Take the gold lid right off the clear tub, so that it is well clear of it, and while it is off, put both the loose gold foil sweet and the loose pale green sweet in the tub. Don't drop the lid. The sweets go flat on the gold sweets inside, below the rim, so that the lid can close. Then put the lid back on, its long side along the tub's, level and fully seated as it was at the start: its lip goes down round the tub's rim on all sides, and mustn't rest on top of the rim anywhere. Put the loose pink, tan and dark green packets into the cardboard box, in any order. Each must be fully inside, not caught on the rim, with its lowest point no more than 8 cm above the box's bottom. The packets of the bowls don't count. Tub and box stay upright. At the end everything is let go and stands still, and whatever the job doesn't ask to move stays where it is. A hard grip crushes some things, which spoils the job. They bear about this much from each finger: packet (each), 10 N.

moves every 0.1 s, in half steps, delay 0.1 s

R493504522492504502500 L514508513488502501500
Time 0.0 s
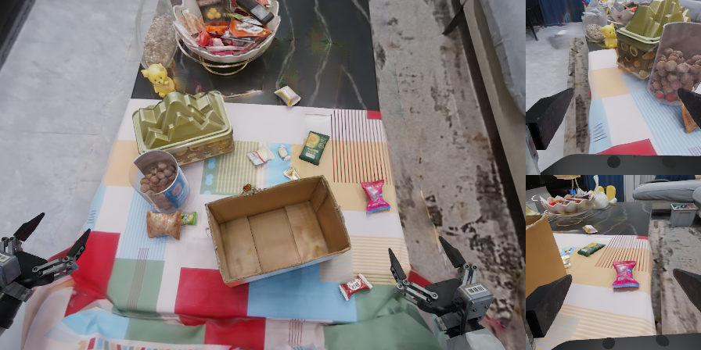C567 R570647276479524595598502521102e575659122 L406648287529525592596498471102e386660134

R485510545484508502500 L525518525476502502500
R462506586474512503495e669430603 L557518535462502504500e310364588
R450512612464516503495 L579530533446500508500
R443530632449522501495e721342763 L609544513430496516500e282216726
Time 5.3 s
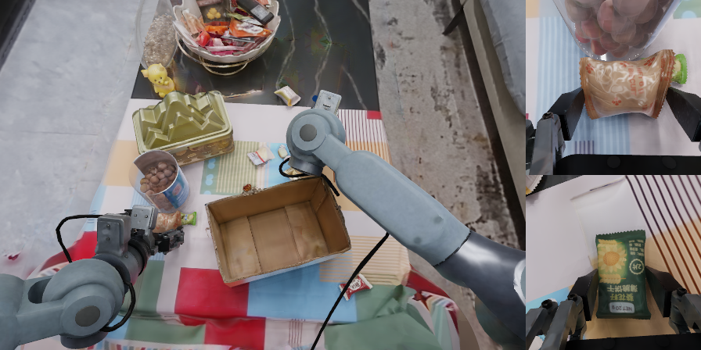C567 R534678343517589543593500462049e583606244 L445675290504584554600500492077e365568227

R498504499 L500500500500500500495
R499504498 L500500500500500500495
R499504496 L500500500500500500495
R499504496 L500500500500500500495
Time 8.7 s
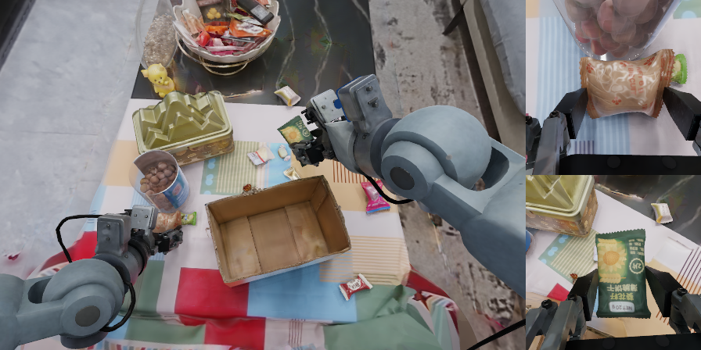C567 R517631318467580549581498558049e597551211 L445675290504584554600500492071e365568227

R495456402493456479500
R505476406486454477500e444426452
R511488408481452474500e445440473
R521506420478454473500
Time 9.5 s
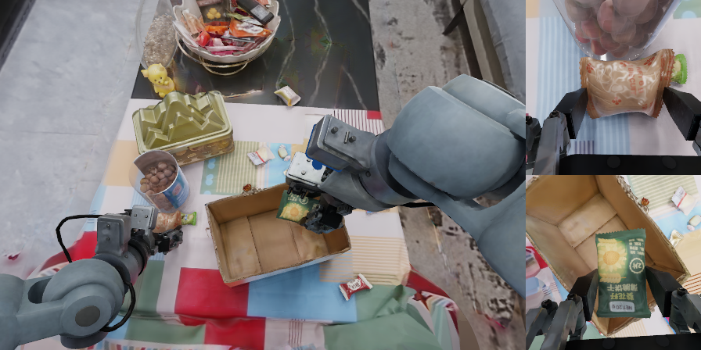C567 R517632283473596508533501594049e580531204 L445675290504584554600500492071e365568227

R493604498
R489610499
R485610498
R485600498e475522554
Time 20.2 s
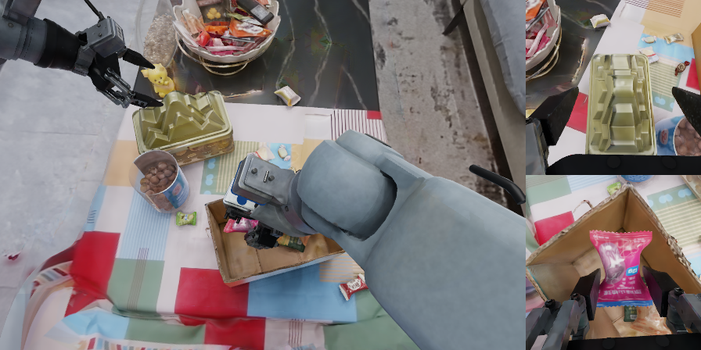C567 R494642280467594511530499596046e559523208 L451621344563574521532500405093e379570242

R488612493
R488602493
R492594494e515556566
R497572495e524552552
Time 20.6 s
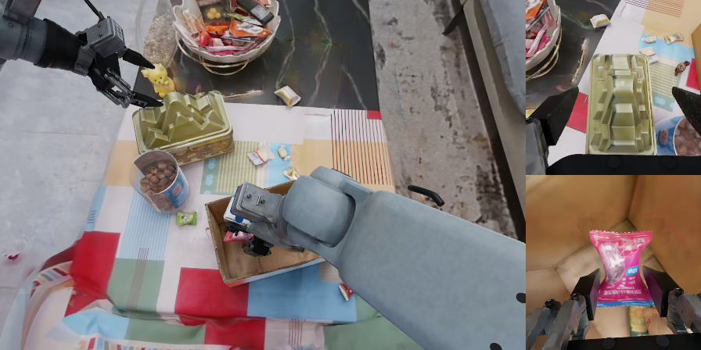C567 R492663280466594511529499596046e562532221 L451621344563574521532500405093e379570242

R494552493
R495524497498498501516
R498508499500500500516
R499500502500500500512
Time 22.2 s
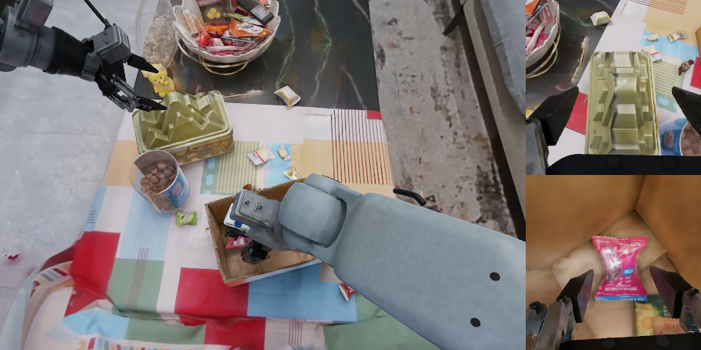C567 R491668279467594508529502596061e564536226 L452625345563574521532500405093e379571242

R498370509e513456429 L515566500
R501370510 L510548499
R505376517504504501500 L509532502
R508382525505506503500 L508530500
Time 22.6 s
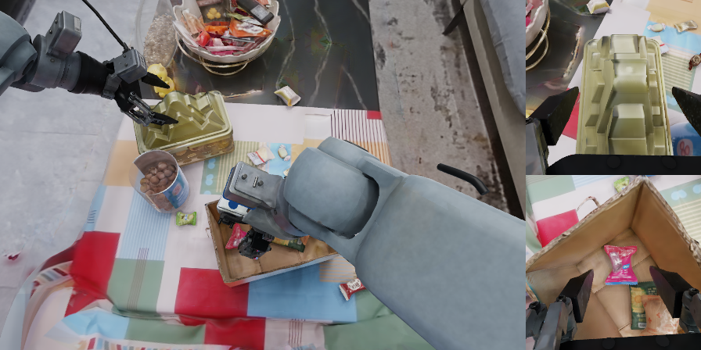C567 R492642279467594508529502596061e566528212 L454638345563574521532500405093e378576244

R529406555504516507500 L506518498500500500460
R547426587503526510500e489488482 L504506499500500500460
R561462606501530510500e484498510 L504500499500500500460
R565486617503528510500 L502500499500500500460
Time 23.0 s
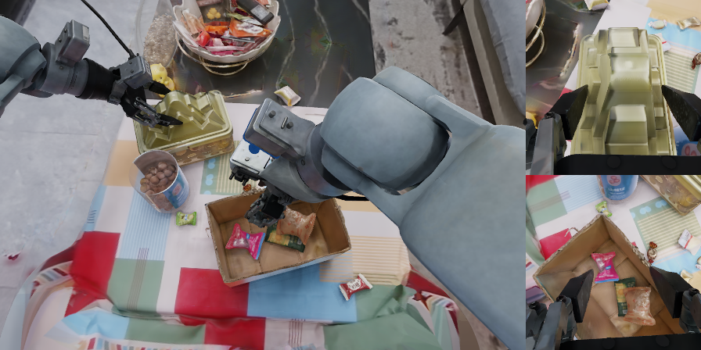C567 R497625290463592513540503592061e567526208 L455641345563574521532500405075e378578245

R560526613500522508500 L502500499500500500460e504488499
R555550608500516506500 L502500499500500500460e504488499
R547580601499508502495e489554585
R542596599498502501495e487568592
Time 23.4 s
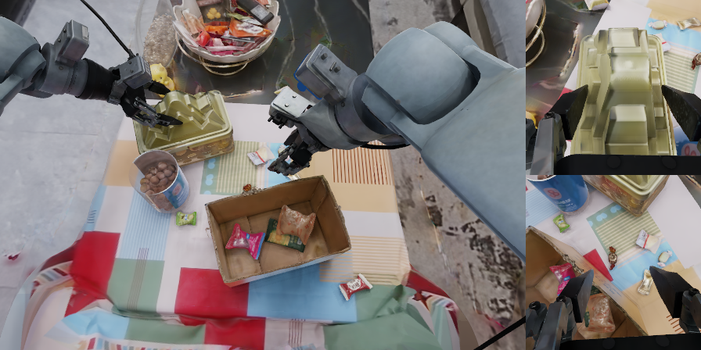C567 R507630312460590519551505586061e566532218 L455641345564574521532500405075e379577244

R542610574494504493495
R541610555493508489500
R535608516490514478500
R538606486486518471500
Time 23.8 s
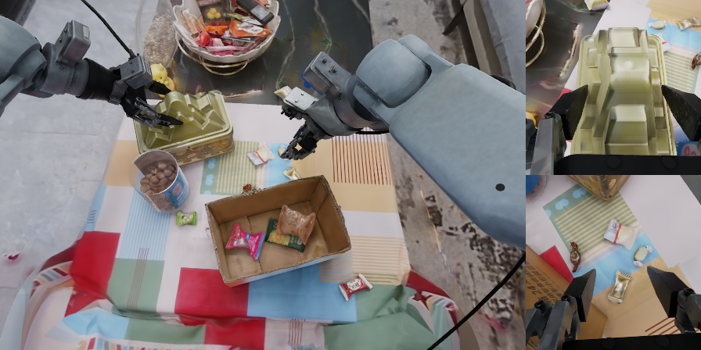C567 R515651325467593517555504583056e562543233 L455641345563574521532500405075e379576245

R522580463487516472500
R519560460490514476500
R510528475495506487500
R506508490
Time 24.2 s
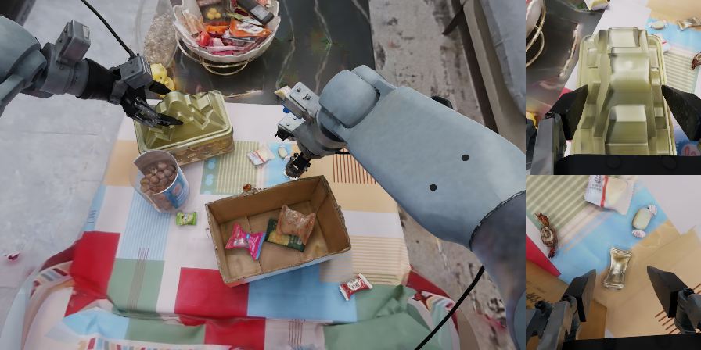C567 R519666320485598513564500577056e555545238 L455641345563574521532500405075e379576245

R506500498
R504500499
R504500499
hold
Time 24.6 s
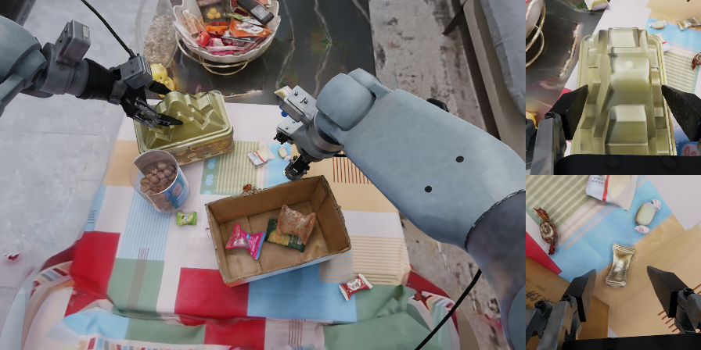C567 R519666319486598512564500577056e554545238 L455641345563574521532500405075e379576245

hold
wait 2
R500520500498498499500 L500490500
R498542501 L500482500
R498554501498496499500 L499470502
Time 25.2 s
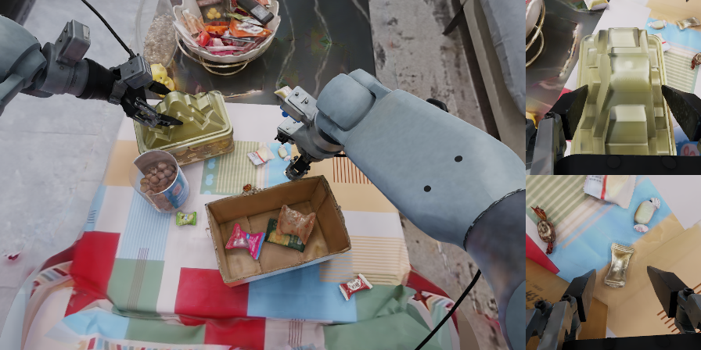C567 R520668320486598512563500577056e554546238 L455641345563574521532500405075e379576244

R498554499498494499500 L497466503
R498542501 L488452503
R500534500 L478442504
R500518500 L448436499502494499490
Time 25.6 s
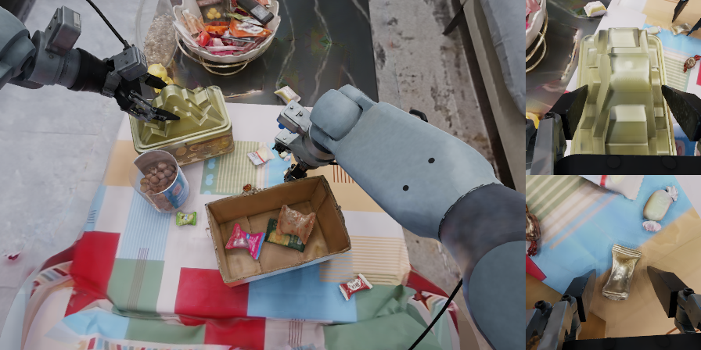C567 R520677319487599510561500579056e553550242 L455634344564575520531499405075e379573243

R498508501 L421438491502492499490
R498504499500500500460 L400446480502490499490
R499504498500500500460 L398452473502490499490
R497506495498500501460 L397462461500490500490
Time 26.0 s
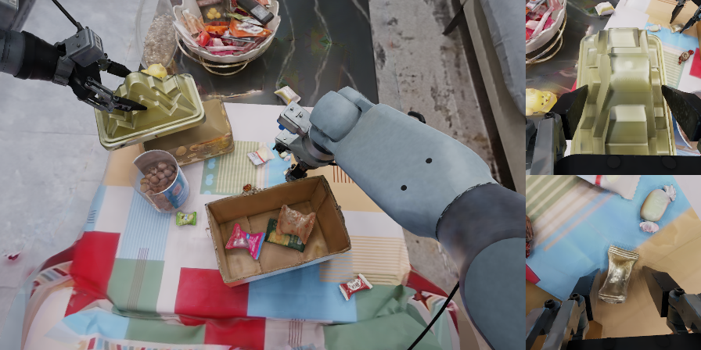C567 R520678320487599511562499579040e553551243 L440623342562574524535500407075e372570236

R497506495498500501467 L395470455500490500490e447486429
R497506495498500501468 L395478447500490500490e445492421
R497506495498500501468 L394484441500488500490
R498506494e488500503 L398488440501488498490
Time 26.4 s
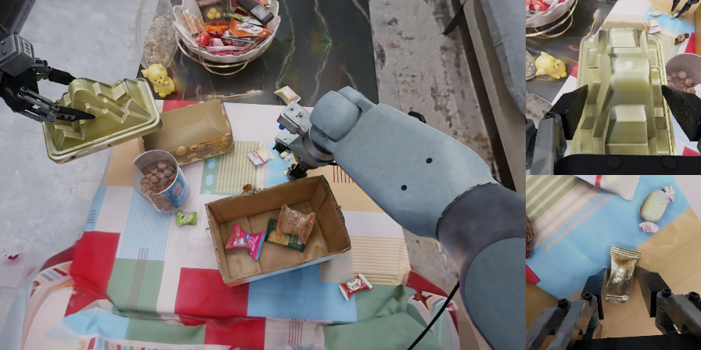C567 R520678320487599511562499579032e553551243 L419618332560575528542500409075e362569223

R498506494e488498503 L402490441501490498490
R498506494 L423492452499492498490e467508438
R498506494 L443490465500494500490e480502454
R498506494 L470492481
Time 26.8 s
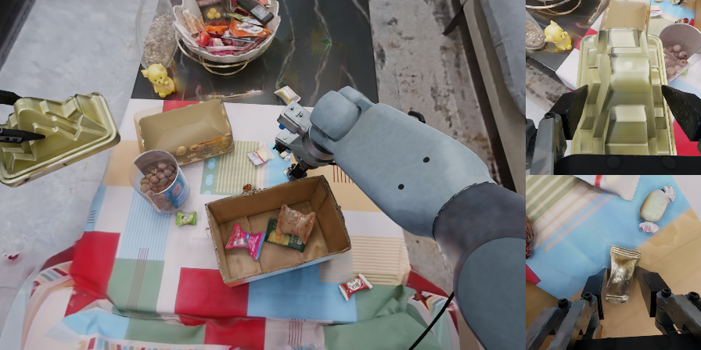C567 R520678320487599511562499579032e552551243 L401617322559575532548500412075e354572209

R498506494 L488496495
R498506494
R498506494
R498506494
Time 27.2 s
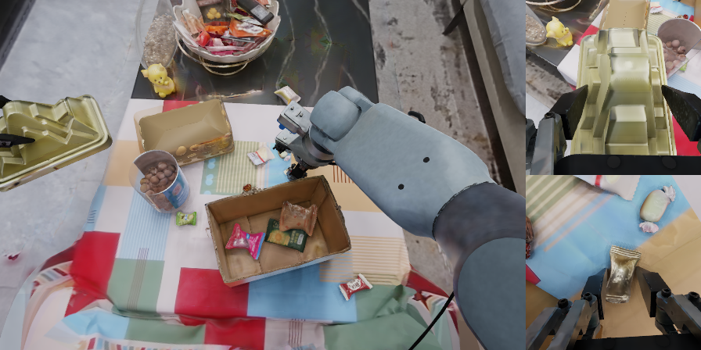C567 R520678320487599511562499579032e552551243 L399616320558575532548500412075e353572207

R498506494
R498506494
R498506494
R498506494
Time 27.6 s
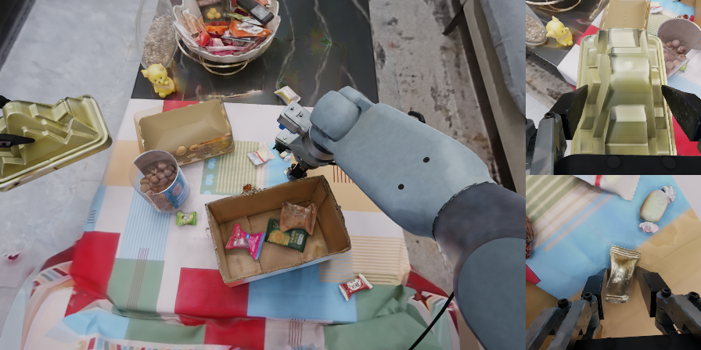C567 R520678320487599511562499579032e552551242 L399616320558575532548500412075e353572207

R498506494
R498506494
R498506494
R498506494
R496484501
R495462505
R486430526506490500490
R479408545513482503490
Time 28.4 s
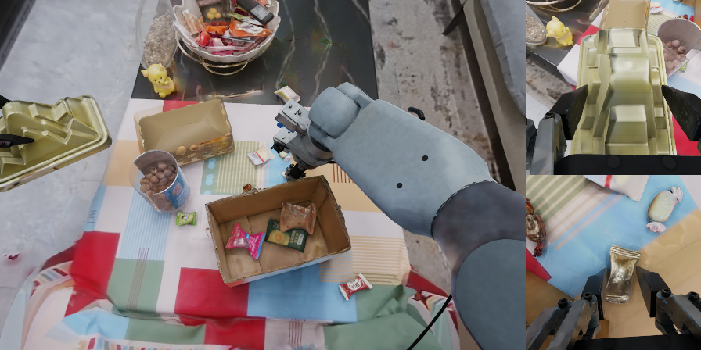C567 R519675319486599509560502580032e551550242 L399616320558575532548500413075e352572207

R450404556521466511490
R432406563529452515490e529496491
R417414561527454516490e529510501
R404420560523460517490
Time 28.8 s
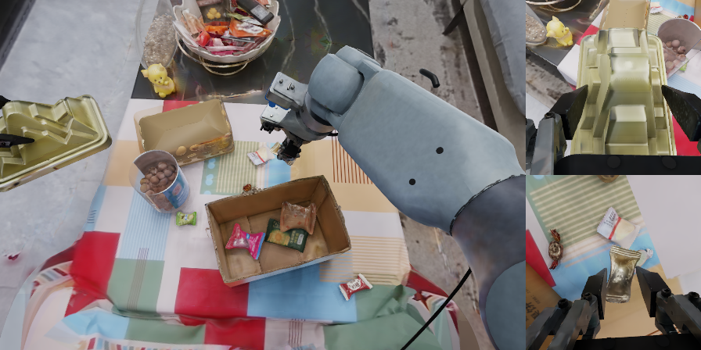C567 R509658329476596517537493592032e552547240 L399616320558575532548500413075e352572207

R390436555518466512490
R388444556517474508490e477540533
R376452555514480507490e471554539
R364456550509486510490
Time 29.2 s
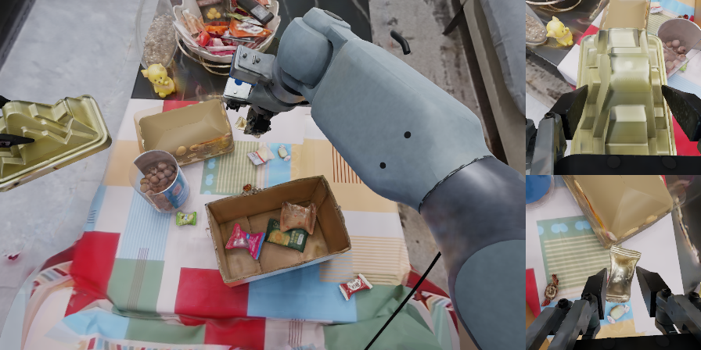C567 R488647339466592521516484597032e548553244 L399616320558575532548500413075e352572207

R379480542506490507490
R407502541507494504490
R450530530e492572533
R462542514502500506490
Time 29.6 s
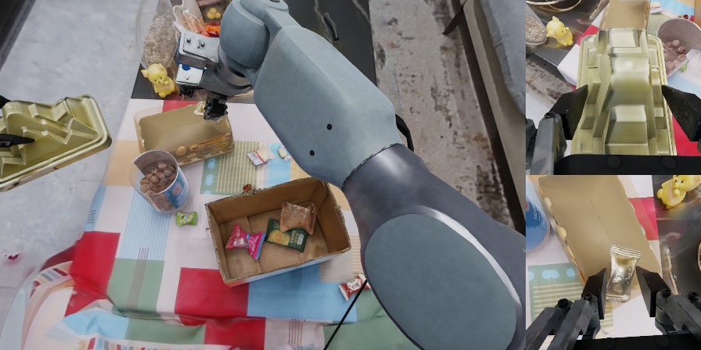C567 R468647346462590522509480597032e539564251 L399616320558575532548500413075e352572207

R484540508
R492530508
R498512507501502502515
R500500506501502502515
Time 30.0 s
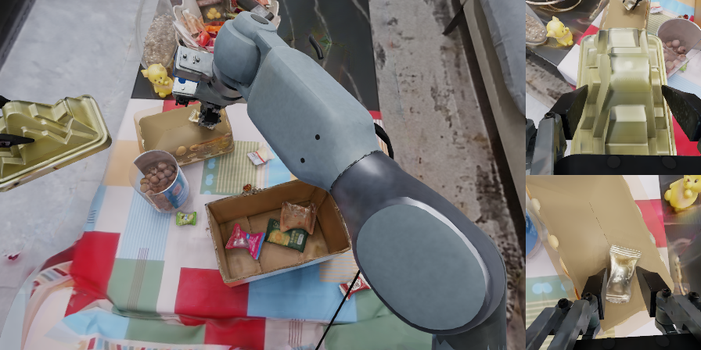C567 R464655347461589522509480598032e539572254 L399616320558575532548500413075e352572207

R502492508502502501513
R502492508
R501492504
R501492504
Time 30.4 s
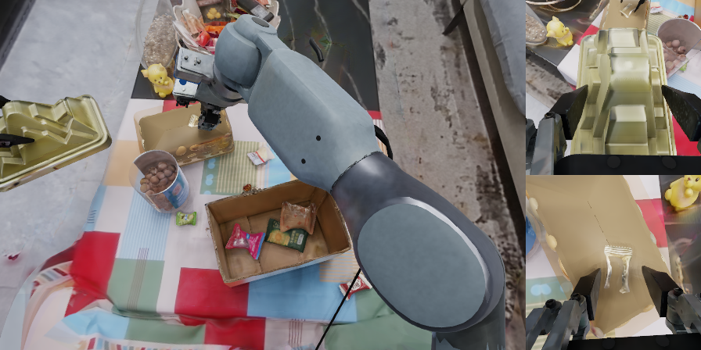C567 R464655347460589522510480597045e539572254 L399616320558575532548500413075e352572207

R501494504
R501496504
hold
hold
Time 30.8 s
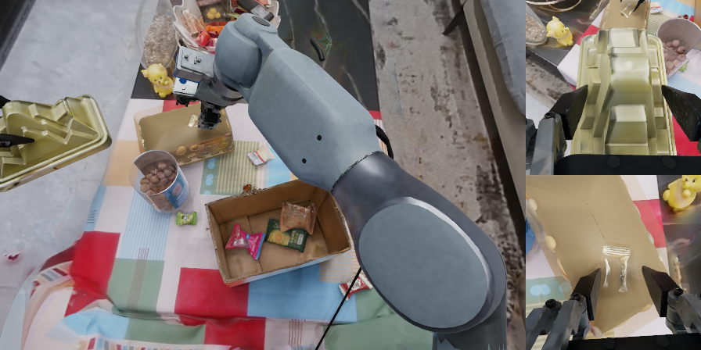C567 R464654347460589523510480597045e540571254 L399616320558575532548500413075e352572207

hold
R509480496
R520460491
R546444488497512505500
R564440485496522507500
R589468483495538512496e618482469
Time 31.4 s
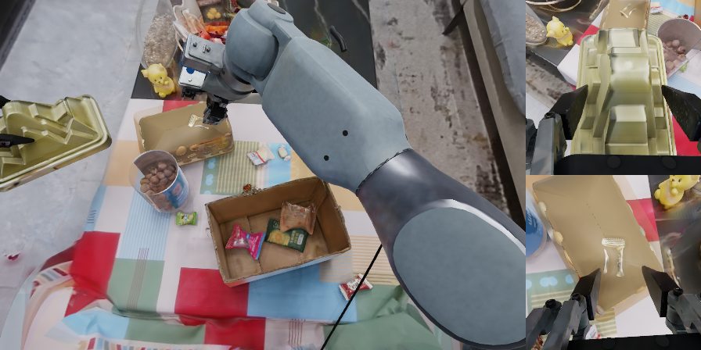C567 R471646346460588524517481597045e547567252 L399616320558575532548500413075e352572207

R595496477494550516500e633500464
R591534462490556517494
R584554456491556515500
R578568451490556511494
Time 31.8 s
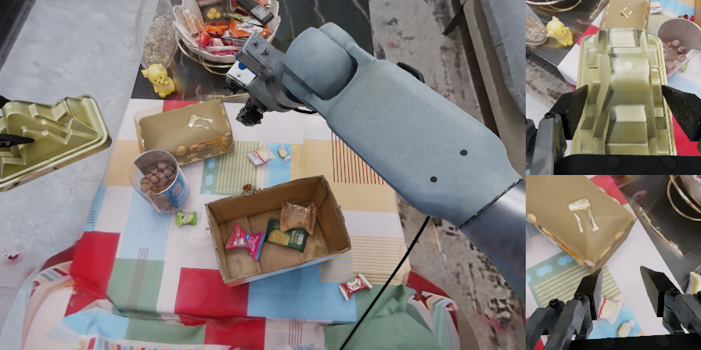C567 R490646344461585537555489583041e570565244 L399616320558575532548500413075e352572207

R587578453487558505500e549486465
R582580456484554500495e527494478
R580574467483552498500
R560556478485538498500
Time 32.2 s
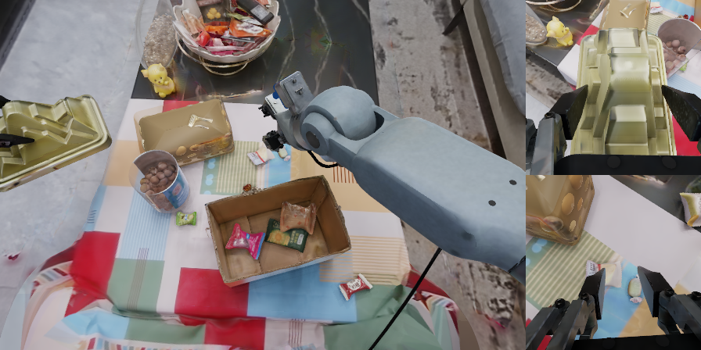C567 R506659337475587543584498554035e579564238 L399616320558575532548500413075e352572207

R544542485487526497500
R523524492493514498500e482480503
R508512498e482478501
R504502501
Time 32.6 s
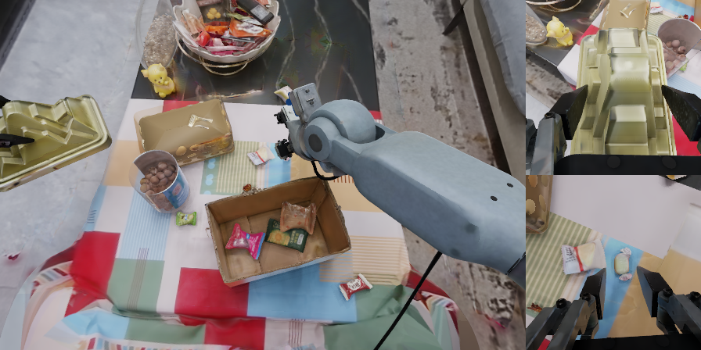C567 R513666334482590540592501539034e579563238 L399616320558575532548500413075e352572207

hold
hold
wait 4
R499524504
R498546509500504500500
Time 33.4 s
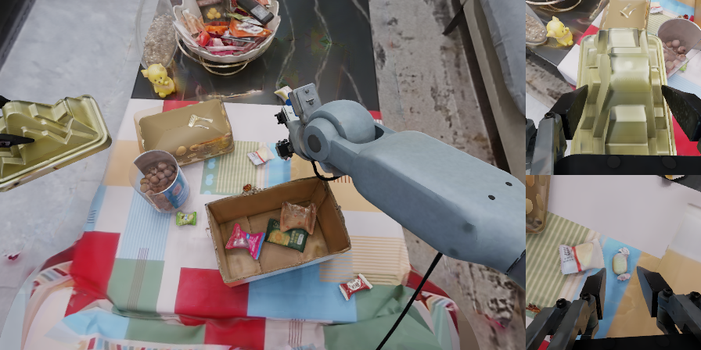C567 R514666335483590541592500539034e578562239 L399616320558575532548500413075e352572207

R500558508498506501500
R500552506e470502518
R502540508e467492515
R506532507
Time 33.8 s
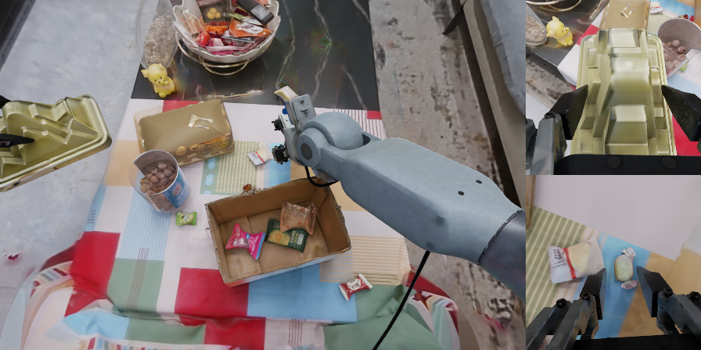C567 R512676336483590540593501537034e575565242 L399616320558575532548500413075e352572207

R508516506
R502508501
R503508497499502498466
R503508497499502498466
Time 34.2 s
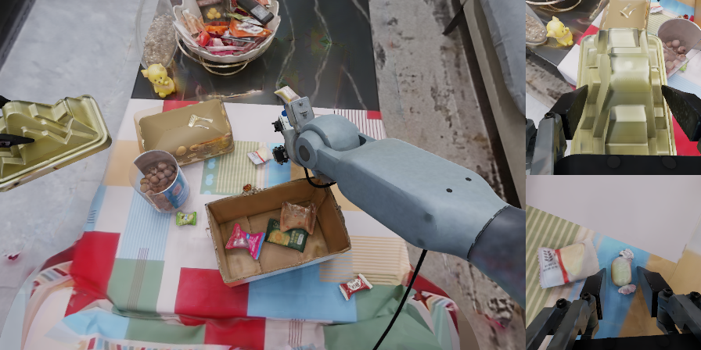C567 R513678337483590541593501537034e572565243 L399616320558575532548500413075e352572207

R499508496498500501476
R499506496498500501481
R501506496500500500481
R501506496500500500481
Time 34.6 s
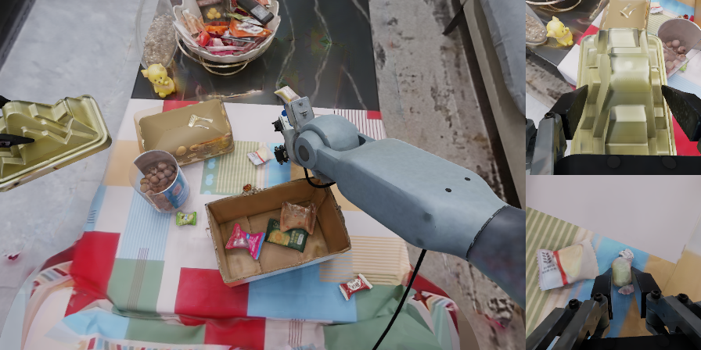C567 R513678338484589541593500536020e572565243 L399616320558575532548500413075e352572207

R501506496
R501506496
R501506496
R501506496
R501506496
R501506496
R501506496
R501506496
R501506496
R501506496
R501506496
R501506496
R501506496
R501482496
R499458496
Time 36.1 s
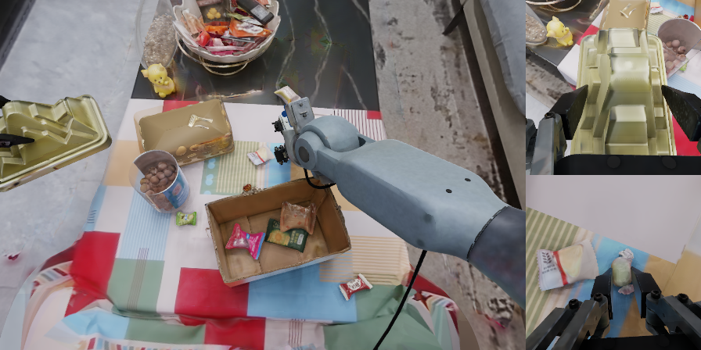C567 R513678337484589542593500536020e572564243 L399616320558575532548500413075e352572207

R484422502
R471396514505504505490e482442478
R434384517509506510490e472442480
R413384516511508512490
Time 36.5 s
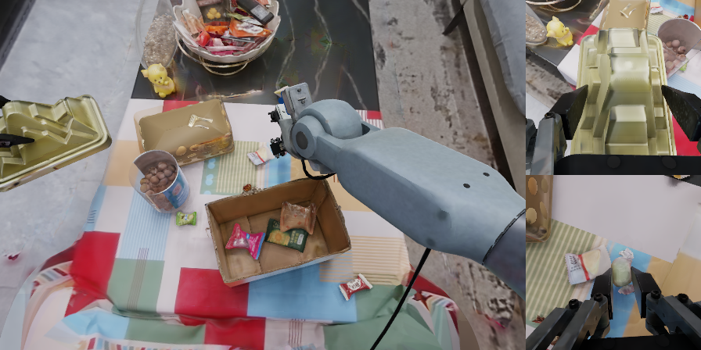C567 R510668336483590540594502535020e571559240 L399616320558575532548500413075e352572207

R390398514512508513490
R382408514512506513490
R374432516509506512490e470520526
R369444519509506512490e469544539
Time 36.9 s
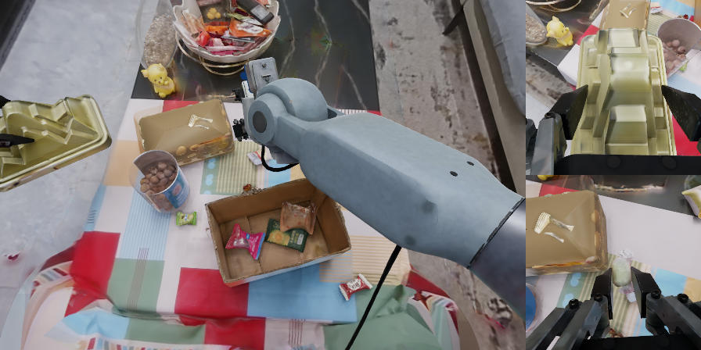C567 R488648338479586547595508529020e562552240 L399616320558575532548500413075e352572207

R351470514506504515490
R346480511505504511490
R369498513506504507490e436570548
R393512517506504507490e457592548
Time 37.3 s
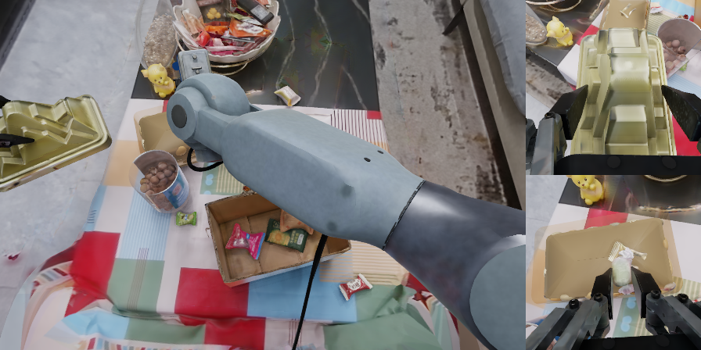C567 R461644340475582551596512526020e551560248 L399616320558575532548500413075e352572207

R432540507501504510490
R462552504500502506490
R491544506e507566519
R500536506e515570517
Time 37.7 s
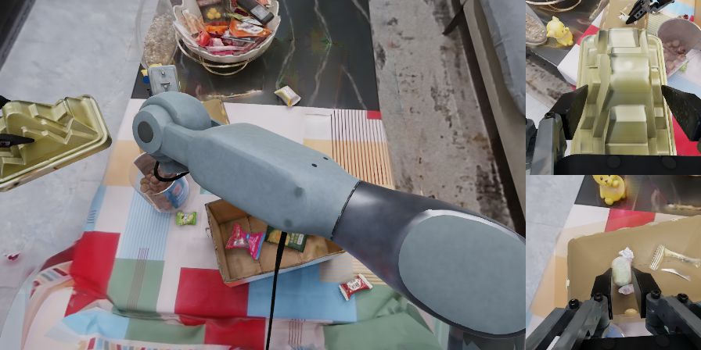C567 R449652341474581553596515525020e545573254 L399616320558575532548500413075e352572207

R496514501499502504519
R497498503501500502519
R497488505502500501516
R499490504502502501505
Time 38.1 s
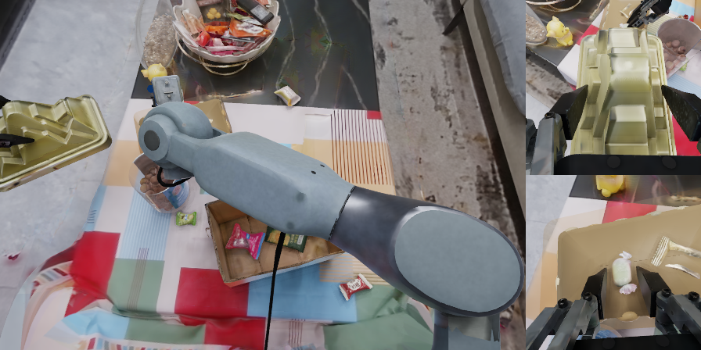C567 R449657341473581552596515525035e546581256 L399616320558575532548500413075e352572207

R499490504
R499490504
R501492504
R501494504
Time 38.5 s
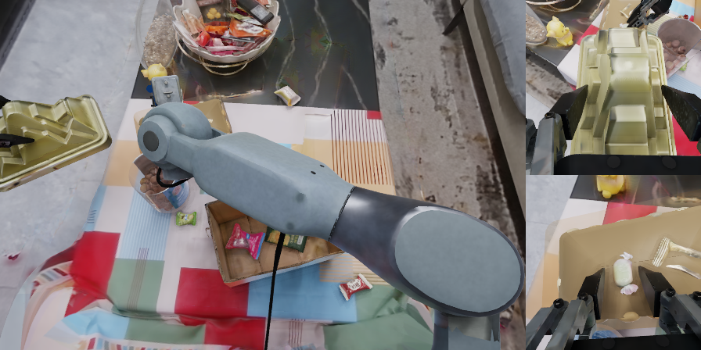C567 R449656341473581553596516525037e546581256 L399616320558575532548500413075e352572207

R501496504
hold
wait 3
R502476499
R504454499
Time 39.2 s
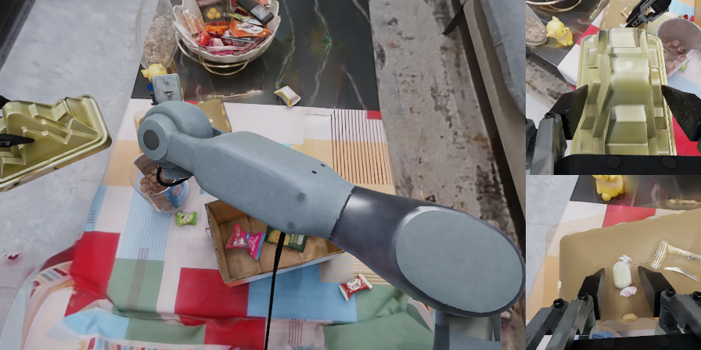C567 R449655342473580553596516524037e547581256 L399616320558575532548500413075e353572207

R528432497502496499500e537492492 L519502511502502499490
R552428493503494497500e561494488 L537502522
R591442485505494497500 L570506538502508499490
R614456477509490496500 L593508548504510499490e539464556
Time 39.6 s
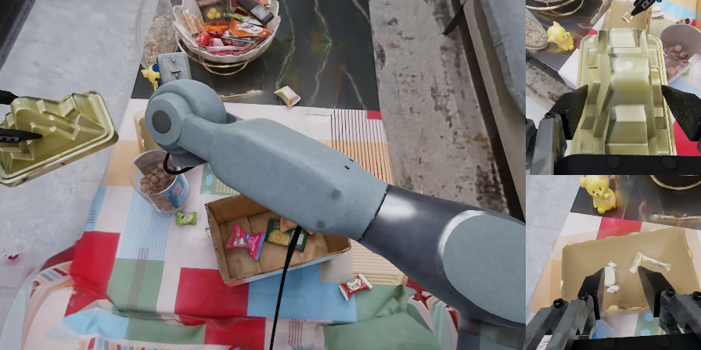C567 R457643341474580554595514526037e556578253 L403616323559574533548501412075e354571210

R634466476509490494500 L601514554504510501490e548464564
R633472472509490494500 L596518554502510501490
R631472470509488494500 L598522553504510501490
R633472470508490492500 L602524550504510501490
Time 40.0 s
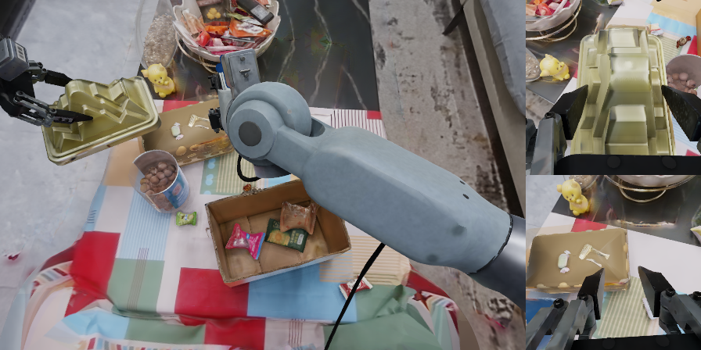C567 R484635338473577558594508533037e579575243 L423618334562572531541503409075e363565222

R629472473506490492500 L599528540504510499490
R622472475507490494500 L596532535504510499490
R601478482507494494500 L588538527504508499490
R575488485505496495500 L586542519504508499490
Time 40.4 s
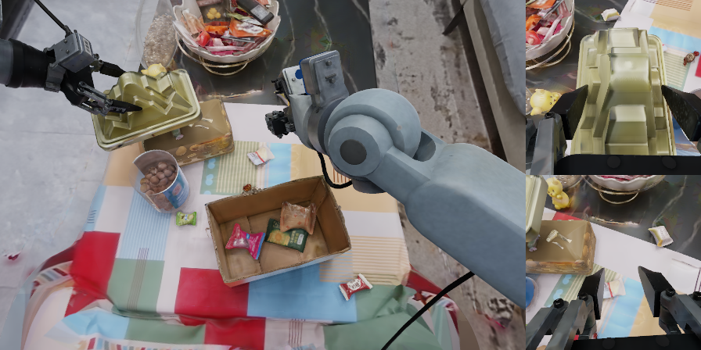C567 R506629334471575560592503540037e596571228 L440622342564571529536506407075e371565232

R534500487e508460467 L562542507502506499490
R515504494e494462483 L542542495
R503504497 L523538492500504500490
R501506498 L518536489
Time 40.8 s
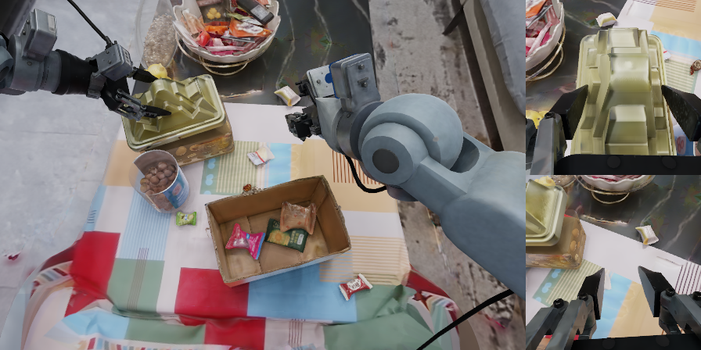C567 R515627332472574562591500541037e599563220 L452631344565570529533508406075e375567238

R499506498e489478497 L511524493
R499504498e491478496 L505510495
R504502499
hold
